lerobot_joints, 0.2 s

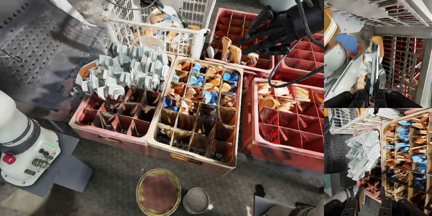R joints 8 -32 12 -143 56 115 -7, 353 -171 391, 0 71 -71, 0 -71 -71, 32. L joints -4 38 -6 -80 -53 117 13, 725 188 243, 5 -78 -62, 4 -62 78, 10. Camera -98 -78 718, 51 16 -85, 30 -95 0
{"right_j1.pos": 7.8, "right_j2.pos": -32.4, "right_j3.pos": 11.6, "right_j4.pos": -143.5, "right_j5.pos": 56.4, "right_j6.pos": 115.2, "right_j7.pos": -6.6, "right_grip.pos": 36, "left_j1.pos": -4.0, "left_j2.pos": 38.3, "left_j3.pos": -6.2, "left_j4.pos": -79.7, "left_j5.pos": -53.4, "left_j6.pos": 117.3, "left_j7.pos": 13.3, "left_grip.pos": 11}

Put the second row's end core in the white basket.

{"right_j1.pos": 7.8, "right_j2.pos": -32.4, "right_j3.pos": 11.6, "right_j4.pos": -143.5, "right_j5.pos": 56.4, "right_j6.pos": 115.2, "right_j7.pos": -6.6, "right_grip.pos": 36, "left_j1.pos": -3.9, "left_j2.pos": 38.7, "left_j3.pos": -6.4, "left_j4.pos": -80.0, "left_j5.pos": -53.9, "left_j6.pos": 117.9, "left_j7.pos": 14.2, "left_grip.pos": 0}
